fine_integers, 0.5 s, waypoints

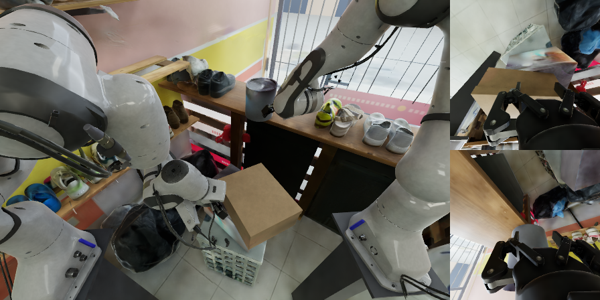R 596 -274 75, 49 16 -86, -36 93 -3, 88. L 175 17 -66, 24 -30 -92, 85 52 5, 88. Camera -235 0 624, 73 -3 -69, -6 -100 -2
59608,-27441,7523,-4841,25628,952,8834,17484,1729,-6604,13685,24068,-2111,8835

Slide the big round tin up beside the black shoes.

61398,-27219,5599,-3378,24877,1018,8835,16241,-514,-9977,14685,22577,-1940,8878
